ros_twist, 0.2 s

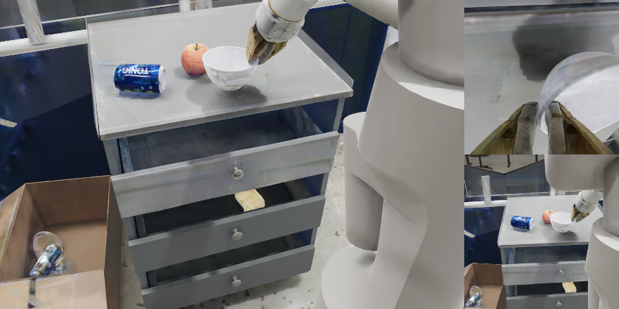R 635 -113 78, 41 22 -88, 3 97 26, 6. Camera -152 233 514, 72 -27 -64, -35 -94 0

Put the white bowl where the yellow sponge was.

twist: {linear: {x: 0.002, y: -0.001, z: -0.024}, angular: {x: 0.00, y: 0.00, z: 0.00}}
gripper: {position: 0.000}
